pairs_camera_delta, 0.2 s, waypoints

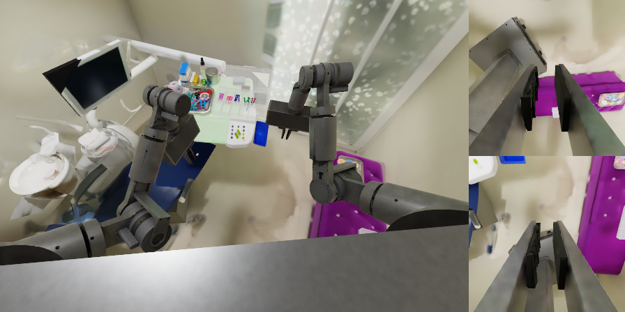R 199 -80 796, 5 41 91, 96 22 -15, 11. L -165 14 779, 17 58 79, 43 -77 47, 14. Base. Head -5 58. Camera 825, -1 -53 -85

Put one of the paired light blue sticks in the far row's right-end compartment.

R: position x=+0 y=+0 z=+0 grip=-1 | L: position x=+0 y=+0 z=+0 grip=-1 | base forward=+10 left=+0 turn_left=+0.5 | head pan=+0.0 tilt=-0.1
